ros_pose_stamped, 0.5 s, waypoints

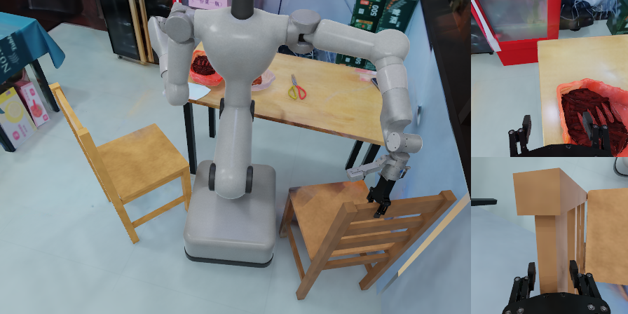R -482 -509 123, -32 12 -94, 93 24 -28, 46. L 457 333 173, 77 -21 -60, -24 -97 3, 71. Camera -1170 -72 1073, 67 4 -74, 10 -99 3
right_pose: {position: {x: -0.4823, y: -0.5094, z: 0.1229}, orientation: {x: -0.612, y: -0.772, z: 0.055, w: 0.163}}
right_gripper: {position: 0.0462}
left_pose: {position: {x: 0.4566, y: 0.3330, z: 0.1735}, orientation: {x: 0.890, y: -0.104, z: 0.440, w: 0.066}}
left_gripper: {position: 0.0706}

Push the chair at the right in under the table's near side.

right_pose: {position: {x: -0.4637, y: -0.5712, z: 0.1214}, orientation: {x: -0.611, y: -0.777, z: 0.037, w: 0.146}}
right_gripper: {position: 0.0451}
